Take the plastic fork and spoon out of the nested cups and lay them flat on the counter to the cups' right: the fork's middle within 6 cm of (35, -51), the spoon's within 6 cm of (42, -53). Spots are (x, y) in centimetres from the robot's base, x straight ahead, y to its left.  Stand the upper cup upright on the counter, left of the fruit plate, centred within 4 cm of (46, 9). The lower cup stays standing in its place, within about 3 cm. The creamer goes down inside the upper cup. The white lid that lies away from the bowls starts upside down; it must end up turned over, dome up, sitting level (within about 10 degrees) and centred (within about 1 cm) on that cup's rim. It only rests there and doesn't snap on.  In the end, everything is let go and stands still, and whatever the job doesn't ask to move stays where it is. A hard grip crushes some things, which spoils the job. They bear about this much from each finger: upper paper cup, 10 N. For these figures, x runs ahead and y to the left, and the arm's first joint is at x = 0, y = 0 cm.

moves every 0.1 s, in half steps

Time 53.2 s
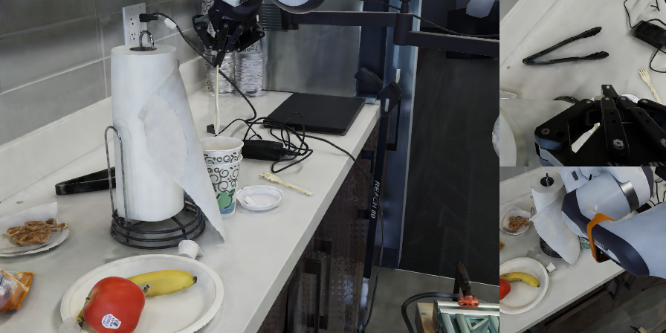C521 R486557525469583547593516533003e601481429

R497500505
R497500503
hold
hold
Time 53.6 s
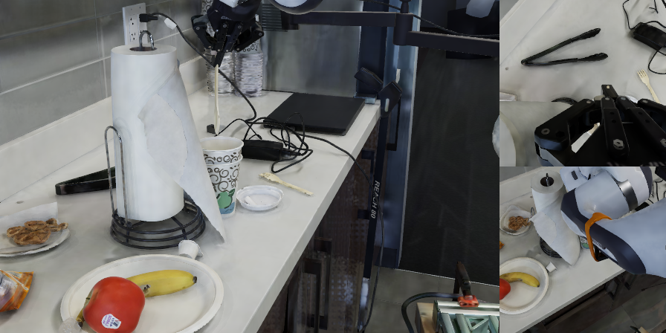C521 R486557525470583548593515533003e600481429

hold
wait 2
R510500499495512510497
R520500502491526518497
R528500501489538525497
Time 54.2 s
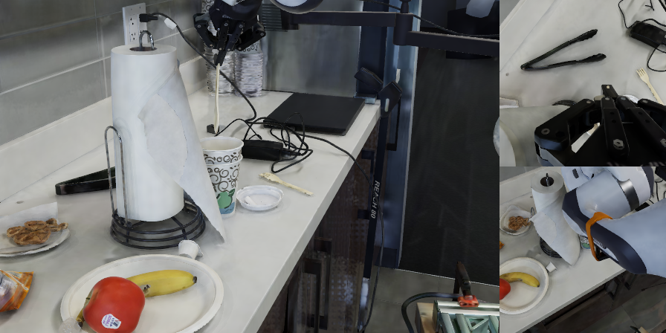C521 R487557527471582549595519525003e600481428

R531502498487542530497
R534502493487542532497
R533502491488542534497
R532500489489542535497
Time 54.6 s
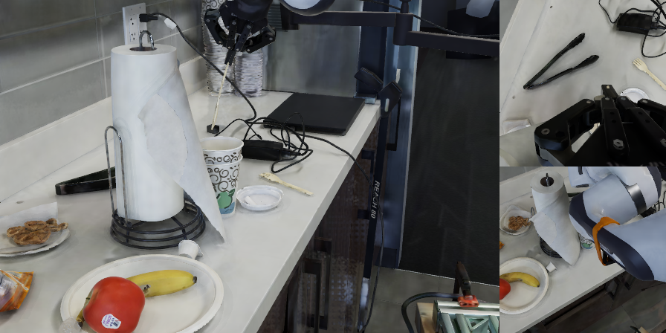C521 R492557528472582551595531502003e602481427

R532500487487544536497
R532500487487544536497
R532500487487544536497
R532500487489542535497
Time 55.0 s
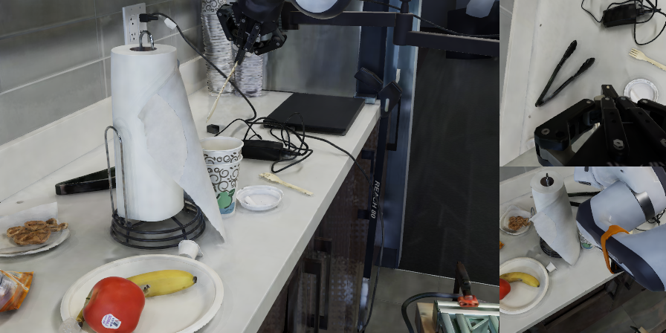C521 R497557529473581553587544477003e605481425

R532500487489542535497
R532500487489542535497
R532500489489544535497
R532500489489544535497
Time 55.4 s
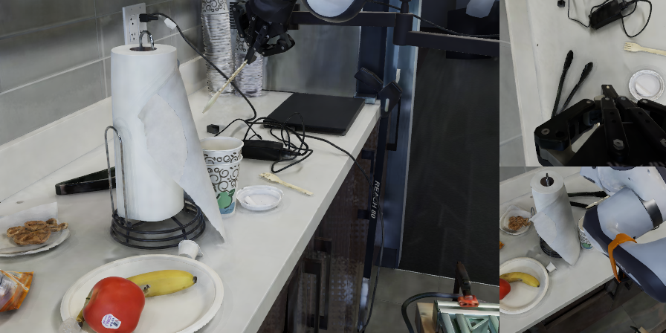C521 R502557530474580555571554455003e607481422

R532502489489544535497
R530506488489542535497
R530510488490542533497
R530516488490542533497
